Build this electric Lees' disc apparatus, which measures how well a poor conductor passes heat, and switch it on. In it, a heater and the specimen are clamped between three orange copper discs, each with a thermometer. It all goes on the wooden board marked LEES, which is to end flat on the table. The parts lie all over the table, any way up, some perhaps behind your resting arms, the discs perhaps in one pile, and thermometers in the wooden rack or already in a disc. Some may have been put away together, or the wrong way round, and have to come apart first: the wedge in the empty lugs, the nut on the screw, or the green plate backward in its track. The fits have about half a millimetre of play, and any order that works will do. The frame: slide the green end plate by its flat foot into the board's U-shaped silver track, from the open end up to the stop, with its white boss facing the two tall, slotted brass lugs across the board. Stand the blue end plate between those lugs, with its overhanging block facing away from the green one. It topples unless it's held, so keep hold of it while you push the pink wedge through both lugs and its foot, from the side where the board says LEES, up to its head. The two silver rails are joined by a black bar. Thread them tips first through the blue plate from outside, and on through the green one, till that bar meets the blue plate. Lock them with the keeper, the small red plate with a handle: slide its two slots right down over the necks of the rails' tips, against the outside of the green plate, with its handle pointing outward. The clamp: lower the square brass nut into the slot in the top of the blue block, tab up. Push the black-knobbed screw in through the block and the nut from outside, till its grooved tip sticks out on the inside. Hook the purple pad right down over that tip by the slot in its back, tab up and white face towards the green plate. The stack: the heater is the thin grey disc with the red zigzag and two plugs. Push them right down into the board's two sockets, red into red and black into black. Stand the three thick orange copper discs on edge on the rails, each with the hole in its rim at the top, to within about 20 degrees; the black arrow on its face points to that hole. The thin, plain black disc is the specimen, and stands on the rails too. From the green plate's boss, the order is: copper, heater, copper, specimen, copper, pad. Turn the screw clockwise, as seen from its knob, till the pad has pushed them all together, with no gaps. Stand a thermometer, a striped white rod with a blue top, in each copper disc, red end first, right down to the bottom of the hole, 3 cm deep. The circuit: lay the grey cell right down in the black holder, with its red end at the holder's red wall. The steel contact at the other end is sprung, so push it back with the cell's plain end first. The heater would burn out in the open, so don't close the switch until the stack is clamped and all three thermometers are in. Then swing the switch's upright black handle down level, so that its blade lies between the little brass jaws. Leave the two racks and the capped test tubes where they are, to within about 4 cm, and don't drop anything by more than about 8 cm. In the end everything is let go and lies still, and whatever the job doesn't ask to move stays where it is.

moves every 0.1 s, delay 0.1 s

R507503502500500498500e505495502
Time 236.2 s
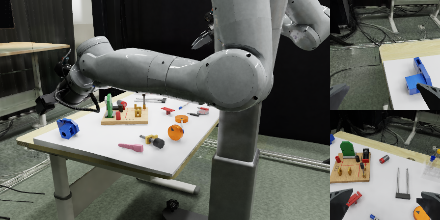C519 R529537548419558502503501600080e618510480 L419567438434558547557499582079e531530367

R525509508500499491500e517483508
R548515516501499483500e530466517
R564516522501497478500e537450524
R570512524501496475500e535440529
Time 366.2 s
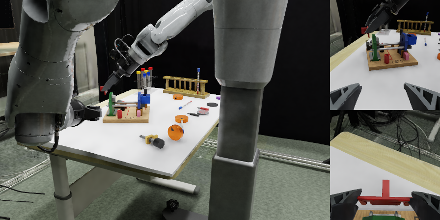C519 R441572511427569499498500600059e545481541 L443571447517527595598500482049e468490353

R501506499
R501505500
R501505500
R501505500
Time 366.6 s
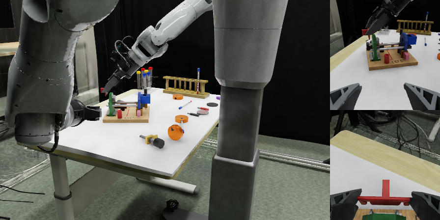C519 R441573511427569499498500600059e544481541 L443571447517527595598500482049e468490353

R501506499
R501505499
R501505499
R500505500
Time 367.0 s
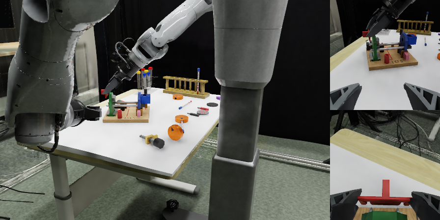C519 R441574511427569499498500600059e544482540 L443571447517527595598500482049e468490353

R500504499
R500502499
R500501500
R500501500
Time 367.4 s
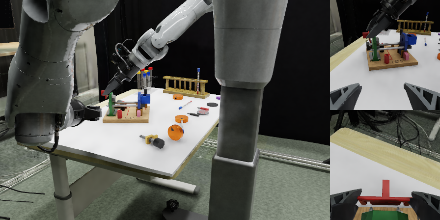C519 R441576511427569499498500600059e544483540 L443571447517527595598500482049e468490353

hold
R501503500
R501504500
R502505499
R501504499
R502504499
R501504500
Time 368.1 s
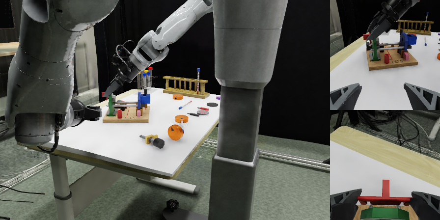C519 R442577511427569499498500600059e544483540 L443571447517527595598500482049e468490353

R502505500500500499490
R501504499
R501504499
R502505500
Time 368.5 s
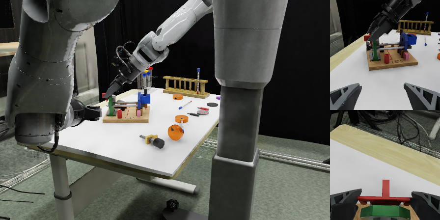C519 R442578510428569499498500600059e544484540 L443571447517527595598500482049e468490353

R502505500
R502504499
R501504499
R502505500
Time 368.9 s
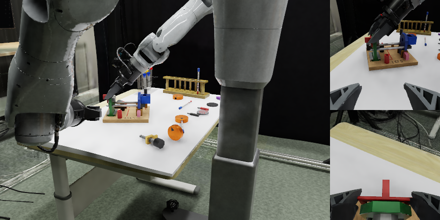C519 R443579510428569499498500600059e544484539 L443571447517527595598500482049e468490353

R502504500
R502504500
R501503500
R501504499
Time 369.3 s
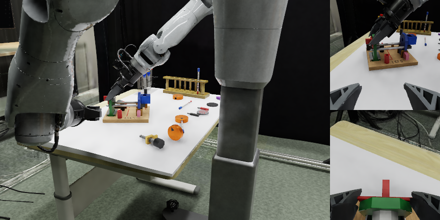C519 R443581511428569499498500600059e544485539 L443571447517527595598500482049e468490353

R500505499
R500504499
R501503500
R500504500
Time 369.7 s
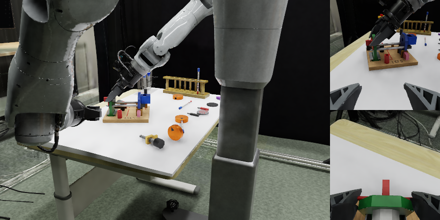C519 R443582510428569499498500600059e543485539 L443571447517527595598500482049e468490353

R500505500
R501505499
R501504499
R500505500
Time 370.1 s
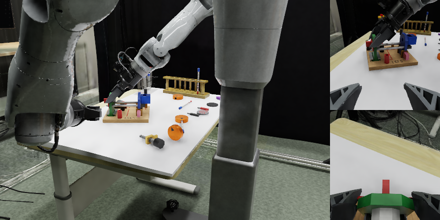C519 R443583510428569499498500600059e543486538 L443571447517527595598500482049e468490353

R500505500
R501505499
R501504499
R500504499
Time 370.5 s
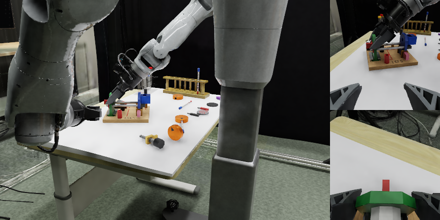C519 R443585510428569499498500600059e543487538 L443571447517527595598500482049e468490353

R500505500
R500504500
R501504500
R500503499
